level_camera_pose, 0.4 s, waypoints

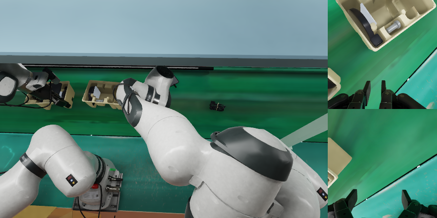R -173 802 378, -47 88 -7, 58 25 -77, 78. L -513 787 438, 35 94 -1, 69 -27 -67, 23. Camera 931, -2 89 46, 100 3 0
R457700344453588493558525423078 L372697359535594499569473433023

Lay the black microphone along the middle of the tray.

R479704324468594493586527457078
